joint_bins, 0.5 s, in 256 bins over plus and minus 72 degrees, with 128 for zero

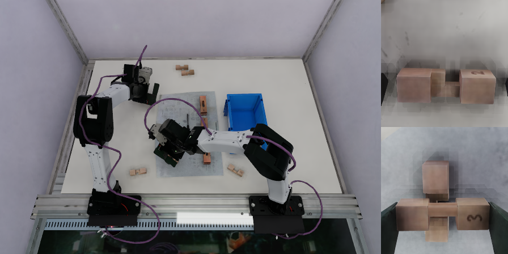R joints 63 110 72 -17 -5 0, 193 98 39, 19 54 -82, 91 -41 -7, 65. L joints -7 119 80 -15 6 8, 485 230 18, 57 -18 -80, -30 -96 0, 87. Camera -173 1 948, 48 2 -88, 1 -100 -2

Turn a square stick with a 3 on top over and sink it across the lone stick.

128 128 127 129 128 128 68 128 128 128 128 128 128 255
